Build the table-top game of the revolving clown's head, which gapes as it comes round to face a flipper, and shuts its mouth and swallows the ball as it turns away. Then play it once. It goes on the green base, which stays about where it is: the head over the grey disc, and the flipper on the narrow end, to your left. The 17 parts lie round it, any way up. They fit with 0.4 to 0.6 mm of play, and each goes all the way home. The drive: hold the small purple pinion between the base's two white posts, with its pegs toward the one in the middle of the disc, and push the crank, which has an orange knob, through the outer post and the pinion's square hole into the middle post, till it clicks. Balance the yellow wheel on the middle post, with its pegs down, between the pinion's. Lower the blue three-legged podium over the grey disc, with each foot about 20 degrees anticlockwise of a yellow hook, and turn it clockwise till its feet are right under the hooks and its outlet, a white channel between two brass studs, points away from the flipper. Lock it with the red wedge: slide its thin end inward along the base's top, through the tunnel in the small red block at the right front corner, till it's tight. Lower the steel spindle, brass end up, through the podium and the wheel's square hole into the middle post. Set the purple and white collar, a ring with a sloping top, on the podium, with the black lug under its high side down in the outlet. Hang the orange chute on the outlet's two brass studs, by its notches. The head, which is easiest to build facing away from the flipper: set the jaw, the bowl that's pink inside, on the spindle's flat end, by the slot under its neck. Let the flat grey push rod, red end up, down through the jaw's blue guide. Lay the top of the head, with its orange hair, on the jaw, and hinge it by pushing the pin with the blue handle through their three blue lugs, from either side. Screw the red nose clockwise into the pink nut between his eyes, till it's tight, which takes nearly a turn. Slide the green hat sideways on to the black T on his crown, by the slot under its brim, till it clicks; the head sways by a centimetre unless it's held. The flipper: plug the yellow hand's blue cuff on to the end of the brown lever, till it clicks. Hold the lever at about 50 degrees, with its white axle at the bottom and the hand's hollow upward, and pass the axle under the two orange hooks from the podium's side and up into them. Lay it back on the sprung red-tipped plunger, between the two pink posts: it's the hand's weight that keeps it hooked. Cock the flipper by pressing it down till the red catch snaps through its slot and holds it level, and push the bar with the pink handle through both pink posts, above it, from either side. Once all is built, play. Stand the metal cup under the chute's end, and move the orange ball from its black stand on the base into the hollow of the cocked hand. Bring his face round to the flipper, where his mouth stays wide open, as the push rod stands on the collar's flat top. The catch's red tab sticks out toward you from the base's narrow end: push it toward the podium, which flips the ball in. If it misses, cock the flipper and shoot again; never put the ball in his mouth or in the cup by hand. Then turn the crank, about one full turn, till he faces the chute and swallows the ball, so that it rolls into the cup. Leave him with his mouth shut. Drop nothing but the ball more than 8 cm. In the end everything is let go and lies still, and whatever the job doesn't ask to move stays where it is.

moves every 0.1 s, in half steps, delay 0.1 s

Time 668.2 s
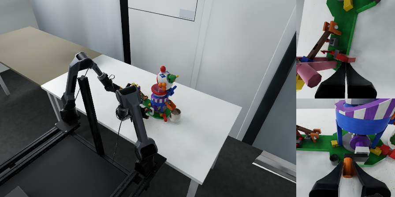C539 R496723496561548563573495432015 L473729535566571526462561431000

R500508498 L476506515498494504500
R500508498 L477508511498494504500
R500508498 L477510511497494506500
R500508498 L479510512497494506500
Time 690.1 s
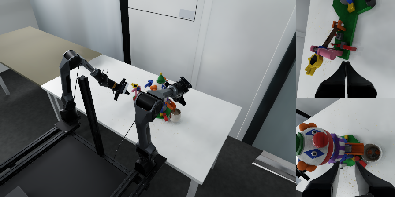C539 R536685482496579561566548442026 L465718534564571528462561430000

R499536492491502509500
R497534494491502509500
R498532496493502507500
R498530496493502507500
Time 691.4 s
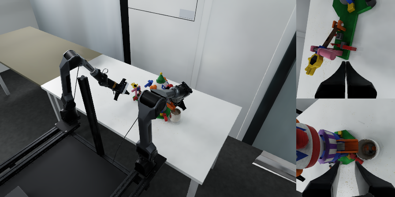C539 R536693481493583556563547438026 L465718534564571528462561430000

R496506498
R496504498
R496502498
hold
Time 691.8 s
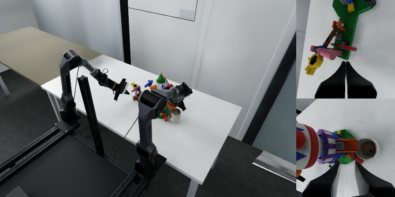C539 R536693481492583555562548438026 L465718534564571528462561430000

hold
hold
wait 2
L496492496498502500500
L493482491
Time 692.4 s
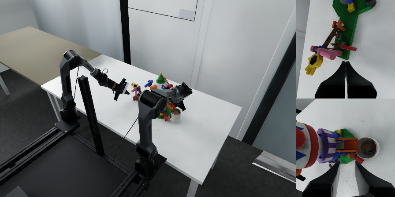C539 R536693481492583555562548438026 L465718534565571527463561430000

L488464482495502495500
L485452474491500493500
L492448463486498482540
L503450454481496474540
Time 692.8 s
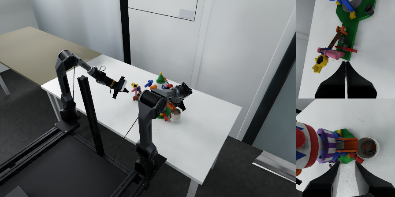C539 R536693481492583555562548438026 L463710531568569525465560429012

L512454463482492464538
L519452476485488458518
L517452496495482459505
L513450512500480462500
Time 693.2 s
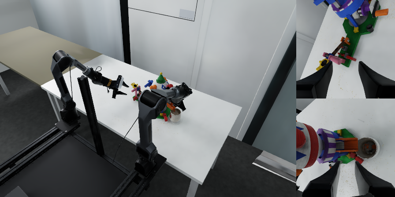C539 R536693481492583555562548438026 L464703526579557524481559422050

L506458521506480468500
L501464522505480474500
L500476514504488484500
L501486508503494492500
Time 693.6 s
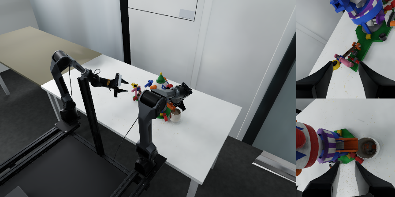C539 R536693481492583555562548438026 L464698530582545534497563422050

L504492500
L504494498
L504494498
L504494498
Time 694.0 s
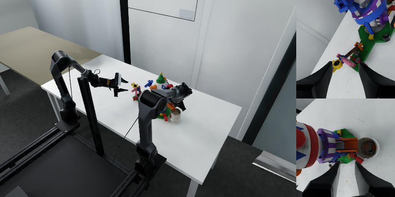C539 R536693481492583555562548438026 L464698530582545535498564423050

L504494498
L502496498
hold
hold
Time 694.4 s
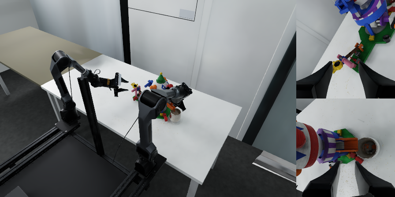C539 R536693481492583555562548438026 L465697530583544535499564423050

hold
hold
hold
hold
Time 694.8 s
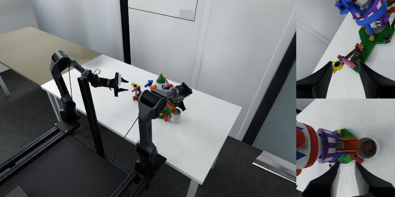C539 R536693481492583555562548438026 L465697530583544535499564423050

hold
hold
hold
hold
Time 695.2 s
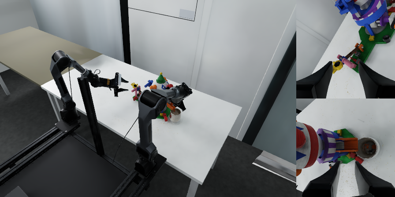C539 R536693481492583555562548438026 L465697530583544535499564423050

hold
hold
hold
hold
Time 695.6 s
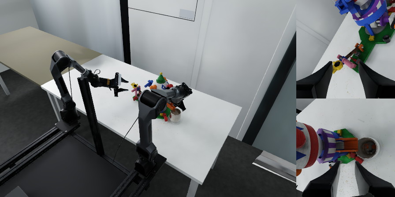C539 R536693481492583555562548438026 L465697530583544535499564423050

done
